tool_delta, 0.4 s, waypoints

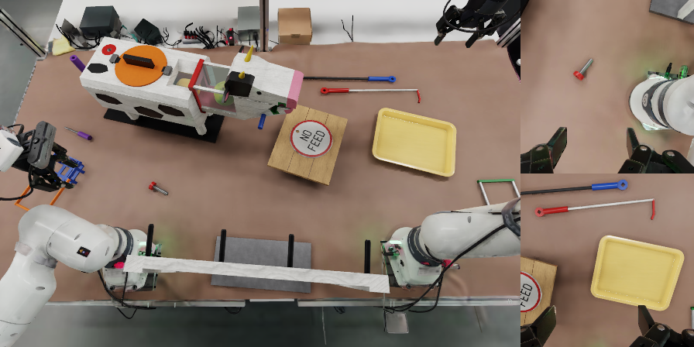R 551 593 620, -5 100 -8, 100 4 -6, 84. L -575 714 262, 25 97 -6, 17 -11 -98, 63. Camera 1040, -2 94 35, 100 2 0

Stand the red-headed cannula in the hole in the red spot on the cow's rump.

L478448599491514542499
